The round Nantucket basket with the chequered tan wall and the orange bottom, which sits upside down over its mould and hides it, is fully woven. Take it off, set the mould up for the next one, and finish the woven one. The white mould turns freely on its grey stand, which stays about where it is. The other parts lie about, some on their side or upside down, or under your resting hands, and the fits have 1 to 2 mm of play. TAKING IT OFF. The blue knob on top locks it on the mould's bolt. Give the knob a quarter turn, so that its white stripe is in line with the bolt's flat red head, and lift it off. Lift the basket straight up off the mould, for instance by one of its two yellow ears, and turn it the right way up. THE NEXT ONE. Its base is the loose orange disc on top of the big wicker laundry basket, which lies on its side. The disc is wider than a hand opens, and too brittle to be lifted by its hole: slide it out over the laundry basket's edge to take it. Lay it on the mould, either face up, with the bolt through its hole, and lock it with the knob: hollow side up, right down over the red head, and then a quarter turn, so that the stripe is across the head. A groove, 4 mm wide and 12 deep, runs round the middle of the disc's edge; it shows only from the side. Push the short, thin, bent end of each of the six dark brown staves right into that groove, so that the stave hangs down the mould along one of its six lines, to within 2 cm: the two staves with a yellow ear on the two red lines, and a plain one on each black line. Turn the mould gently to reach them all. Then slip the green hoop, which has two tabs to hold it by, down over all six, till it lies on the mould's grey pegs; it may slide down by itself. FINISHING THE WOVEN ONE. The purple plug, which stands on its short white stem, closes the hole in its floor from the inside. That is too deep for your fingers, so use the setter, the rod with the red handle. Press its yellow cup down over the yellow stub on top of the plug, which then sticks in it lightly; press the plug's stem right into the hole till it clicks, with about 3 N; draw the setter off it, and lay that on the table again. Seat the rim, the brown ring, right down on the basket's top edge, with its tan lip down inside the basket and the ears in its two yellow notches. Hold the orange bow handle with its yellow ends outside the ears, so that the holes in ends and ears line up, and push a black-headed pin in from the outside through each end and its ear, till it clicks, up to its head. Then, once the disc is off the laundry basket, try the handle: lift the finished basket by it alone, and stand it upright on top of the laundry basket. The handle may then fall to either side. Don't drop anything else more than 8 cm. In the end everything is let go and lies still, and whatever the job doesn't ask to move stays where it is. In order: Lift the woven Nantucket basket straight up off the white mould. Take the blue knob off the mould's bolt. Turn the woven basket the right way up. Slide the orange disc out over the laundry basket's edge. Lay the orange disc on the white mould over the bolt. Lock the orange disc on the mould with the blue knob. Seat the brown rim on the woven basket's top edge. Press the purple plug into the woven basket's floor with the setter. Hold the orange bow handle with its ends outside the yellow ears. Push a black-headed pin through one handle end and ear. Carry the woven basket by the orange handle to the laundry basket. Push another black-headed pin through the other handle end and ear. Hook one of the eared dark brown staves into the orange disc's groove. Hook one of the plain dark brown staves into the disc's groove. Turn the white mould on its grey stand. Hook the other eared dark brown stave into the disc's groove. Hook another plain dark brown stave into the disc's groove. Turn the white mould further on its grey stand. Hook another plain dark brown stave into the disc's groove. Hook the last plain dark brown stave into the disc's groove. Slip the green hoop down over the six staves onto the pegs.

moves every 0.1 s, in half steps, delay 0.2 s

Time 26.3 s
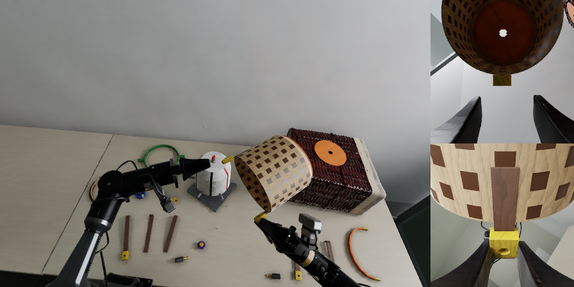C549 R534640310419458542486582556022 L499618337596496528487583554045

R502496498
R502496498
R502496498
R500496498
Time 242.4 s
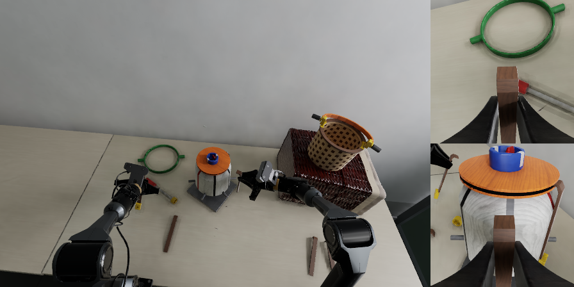C549 R531691375415533540542499591015 L436703376500565576597518484015

R485502507 L671462478527586466490
R493500507 L663466461519586462490
R496502506 L639470453511576463490
R498502506 L617470453505568465490
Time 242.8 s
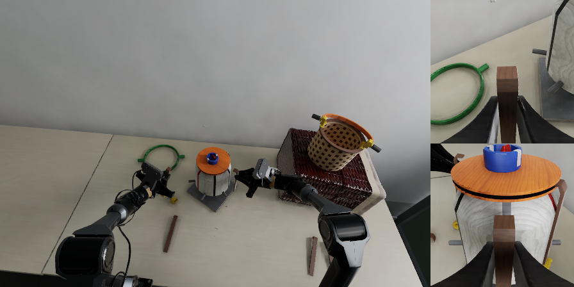C549 R528692377414533538541501591015 L461697377545544578583511445015

R498502506 L586470477504546476490
R498502506 L564474497505528484490
R498500504 L543480509505512492490
L531484512504506494490
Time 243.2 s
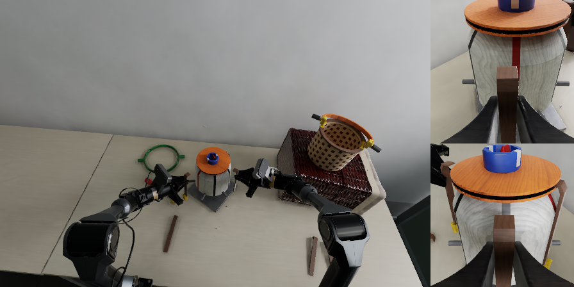C549 R528692377414533538541501591015 L479695371575533558561500421015

L519482511504502496490
L509482509
L505484508
L503486508
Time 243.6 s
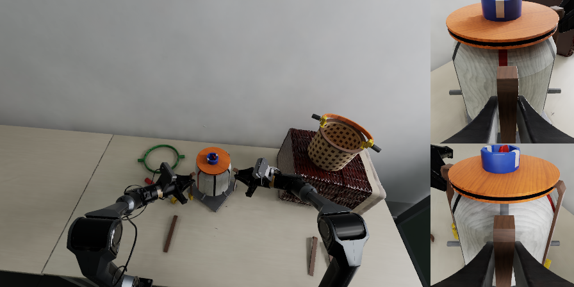C549 R528692378414533538541501591015 L483695372578532554557500418015

L503486508
L503486508
L502488506
L500492504
L500496502
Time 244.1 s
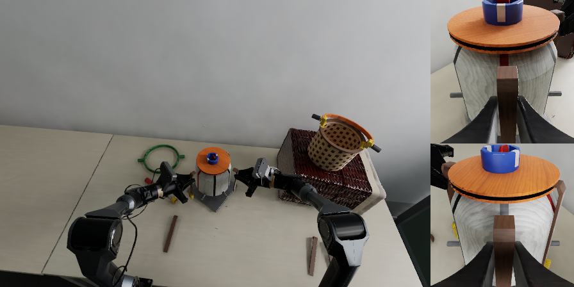C549 R528692378414533538541501591015 L484694373578531555558500418015

hold
hold
hold
hold
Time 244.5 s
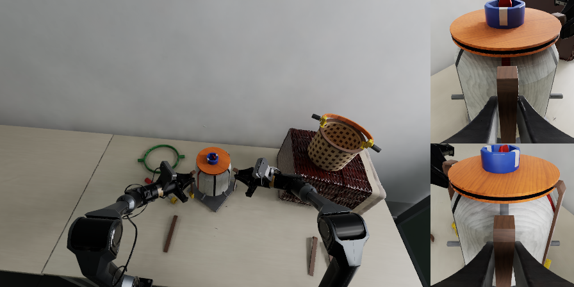C549 R528692378414533538541501591015 L484693373578530555558500419015

R498500500 L502498502
R496500502 L504500502
R490498505 L508500505
R489498507 L511500507
R487498507 L511500509
R485496507 L511504511
R488498505 L509506509
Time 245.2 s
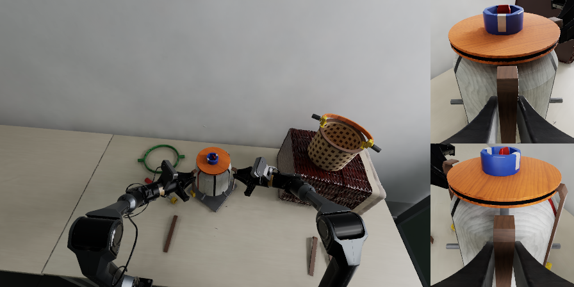C549 R527691378414533538541501591015 L485692374578529555558500418015

R490498505 L507506507
R496498504 L502506504
L500506502
L500508502
